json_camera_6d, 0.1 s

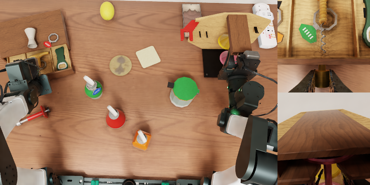R 312 -134 774, 6 -95 32, 100 6 -1, 30. L -363 -39 882, -16 -26 95, 96 -25 9, 18. Camera 869, 0 -32 -95
{"right": {"position": [0.312, -0.134, 0.774], "rotation": [0.008, -0.319, -0.948, 0.998, 0.056, -0.011], "gripper": 0.030}, "left": {"position": [-0.363, -0.039, 0.882], "rotation": [-0.216, -0.933, -0.288, 0.964, -0.251, 0.089], "gripper": 0.018}}

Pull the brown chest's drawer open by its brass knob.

{"right": {"position": [0.312, -0.134, 0.774], "rotation": [0.008, -0.319, -0.948, 0.998, 0.055, -0.010], "gripper": 0.030}, "left": {"position": [-0.350, -0.016, 0.869], "rotation": [-0.199, -0.934, -0.296, 0.970, -0.232, 0.080], "gripper": 0.000}}
